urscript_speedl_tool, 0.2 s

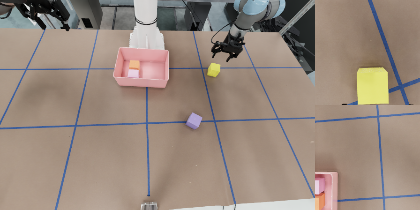R -378 342 473, 0 100 0, -100 0 2, 88. L 421 580 590, 0 100 -1, -96 0 29, 87. Camera 698, 4 91 41, 100 -5 0

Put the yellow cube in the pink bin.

speedl(in_tool([0.000, 0.000, 0.000, 0.00, 0.00, 0.00]), a=5) # right
rq_move(0) # right
speedl(in_tool([0.007, 0.000, 0.027, 0.00, 0.00, 0.00]), a=5) # left
rq_move(1) # left
